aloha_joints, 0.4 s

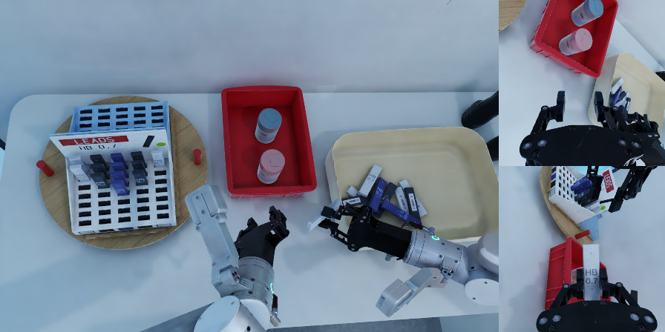R joints 80 53 -110 -99 7 -18 -8, 467 -9 170, 40 89 -22, 50 -1 87, 19. L joints -71 53 73 -128 -139 -16 68, 455 112 209, 69 -22 -69, 32 -77 56, 35. Camera 300 203 868, 35 -10 -93, -3 -99 10
[-1.240, 0.923, 1.276, -2.231, -2.423, -0.275, 1.187, 0.50, 1.396, 0.923, -1.915, -1.721, 0.129, -0.322, -0.145, 0.27]

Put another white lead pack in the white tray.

[-1.188, 0.888, 1.272, -2.258, -2.399, -0.408, 1.153, 0.51, 1.222, 0.873, -1.898, -1.739, 0.112, -0.262, -0.447, 0.08]
